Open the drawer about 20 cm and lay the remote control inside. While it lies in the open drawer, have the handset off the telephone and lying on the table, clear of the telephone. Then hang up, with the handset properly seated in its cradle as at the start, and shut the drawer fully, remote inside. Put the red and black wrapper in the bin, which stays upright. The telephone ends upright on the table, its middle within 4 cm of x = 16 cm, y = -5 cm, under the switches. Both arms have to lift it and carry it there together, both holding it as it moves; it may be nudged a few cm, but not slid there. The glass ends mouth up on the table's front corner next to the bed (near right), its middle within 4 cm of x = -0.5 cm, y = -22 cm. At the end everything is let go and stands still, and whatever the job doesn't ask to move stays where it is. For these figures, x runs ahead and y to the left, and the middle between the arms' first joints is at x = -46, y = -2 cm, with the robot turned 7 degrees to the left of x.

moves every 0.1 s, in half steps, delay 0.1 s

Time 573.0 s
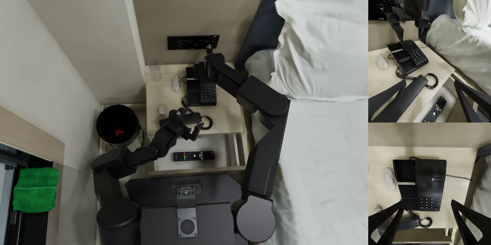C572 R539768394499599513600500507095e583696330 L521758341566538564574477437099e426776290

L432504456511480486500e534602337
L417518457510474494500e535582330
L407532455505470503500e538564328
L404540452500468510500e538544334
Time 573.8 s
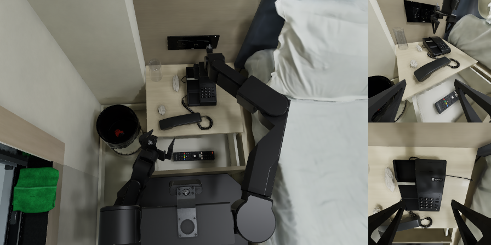C572 R539768394499599513600500507095e583696330 L487769324537536586592493463099e436799231

L453530461493484515500e525494424
L473518476494490507500e519496451
L490510488496496501500e513498476
L499506496
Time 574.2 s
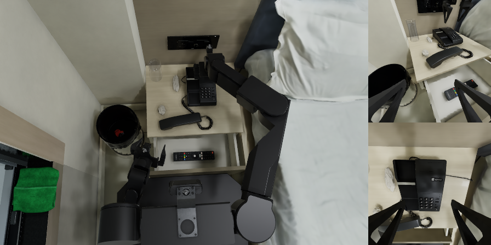C572 R539768394499599513600500507095e583696330 L478773318526542587596501471099e438798217

L503506497
L505506495
L505506495
L505506495
L503504497
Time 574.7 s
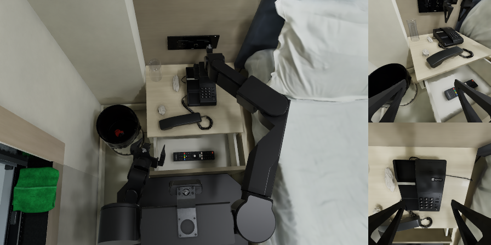C572 R539768394499599513600500507095e583696330 L478774318526542587596500471099e439798217

hold
hold
hold
hold
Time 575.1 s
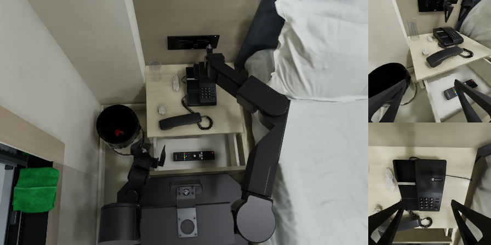C572 R539768394499599513600500507095e583696330 L478774318526542587596500472099e440798216

hold
R497500497500496500481
R495500493500494500481
R492500482500484498490
R483500474500474498500
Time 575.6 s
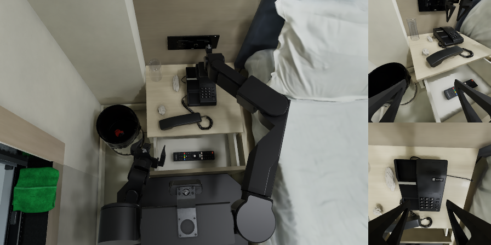C572 R537768394498599513599501511074e583696330 L478774318526542587596500472099e440798216

R483498466500466500500
R487494464500464500500
R488494461502464498500
R482496459502462498500
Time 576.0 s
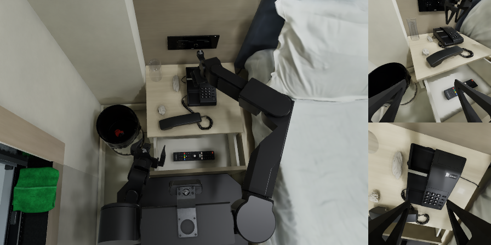C572 R533768388494599512594501534075e586695329 L478774318526542587596500472099e440798216

R479498456500460500500
R482496459500462500500
R486496462502462500500
R486494462502462500500
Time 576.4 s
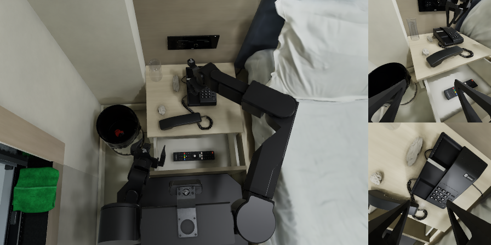C572 R527769380491599510581502559075e588694328 L478774318526542587596500472099e440798216

R484496462500464500500
R484496462502464498500
R484496462502462498500
R482496459500462500500
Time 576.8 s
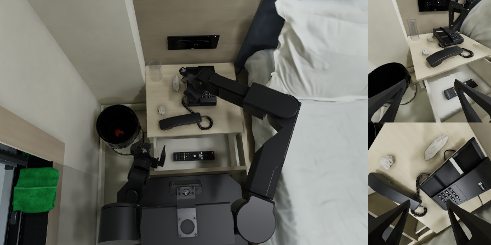C572 R523768372488599508562502579075e589693327 L478774318526542587596500472099e440798216

R483496464502464500500
R483498464502464500500
R482496461502462500500
R481496463502462500500
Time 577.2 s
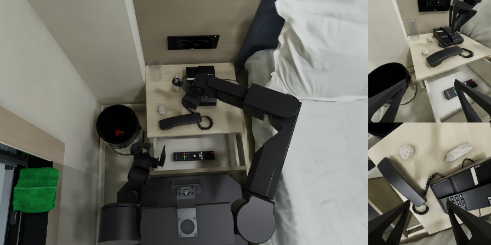C572 R518769364485599504538502592075e589692327 L478774318526542587596500472099e440798216

R478496460502462500500
R476496462502462498500
R472498459502460498500
R468498458502460500500
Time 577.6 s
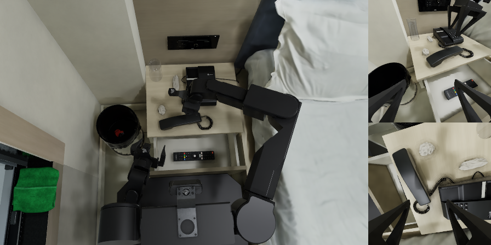C572 R515769357484599500513502599075e589692327 L478774318526542587596500472099e440798216

R470498459502462500500
R474498468502468500500
R477498472502476500500
R480502479502480500500
